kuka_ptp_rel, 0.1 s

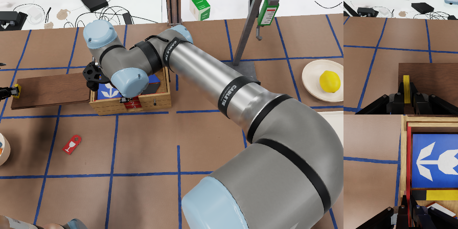R joints 124 -44 62 -108 -91 299, 574 170 97, 0 0 -100, 100 9 0, 7. L joints -49 -108 -125 -3 67 29, 600 583 135, 63 5 -77, 8 -100 0, 13. Camera 177 -12 798, 42 4 -91, -2 -100 -5

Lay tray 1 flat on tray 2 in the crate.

R: PTP_REL {A1 0.00, A2 -0.01, A3 -0.02, A4 -0.08, A5 -0.01, A6 0.01}
R: GRIP(0.2)
L: PTP_REL {A1 -0.53, A2 0.16, A3 -0.20, A4 0.23, A5 0.30, A6 -0.47}
L: GRIP(0.0)
